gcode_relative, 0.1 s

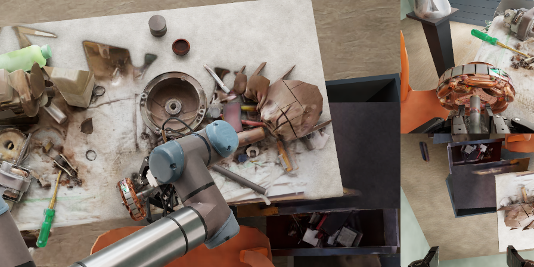R 375 -504 433, 48 -1 -88, 1 100 0, 88. L 365 133 48, -35 59 -73, 86 51 0, 29. Camera 274 -12 1276, 20 1 -98, 5 -100 0

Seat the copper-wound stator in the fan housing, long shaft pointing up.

T2 G91 G1 X-0.3 Y0.6 Z-0.7 A0.0 B0.0 C0.0 S29.8
